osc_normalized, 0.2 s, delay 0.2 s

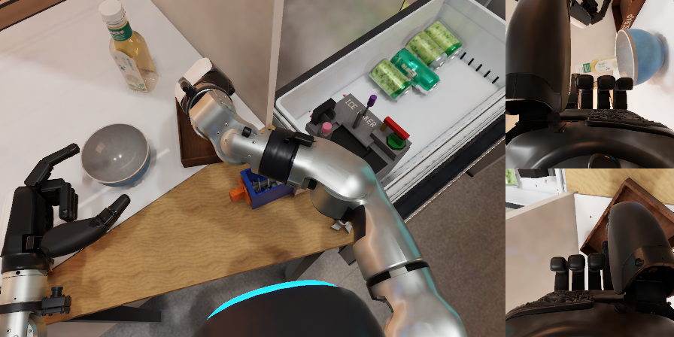R 434 -4 57, -3 9 -100, 94 33 0, 11, tips -62 87 181, -68 116 186, -56 85 122, -74 95 117, -93 101 109. L 322 198 163, 53 -83 17, -83 -55 -13, 97, tips -25 -37 201, -26 -152 207, -29 -83 134, -49 -88 131, -70 -93 128. Camera 72 19 630, 40 -10 -91, -25 -97 0

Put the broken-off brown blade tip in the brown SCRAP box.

[0.000, -0.004, -0.081, 0.000, 0.000, 0.000, 1.00, 0.000, 0.000, 0.000, 0.000, 0.000, 0.000, 0.000, 0.000, 0.000, 0.000, 0.000, 0.000, 0.000, 0.000, 0.000, 0.000, 0.000, 0.000, 0.000, 0.000, 0.000, -1.00, 0.000, 0.000, 0.000, 0.000, 0.000, 0.000, 0.000, 0.000, 0.000, 0.000, 0.000, 0.000, 0.000, 0.000, 0.000]
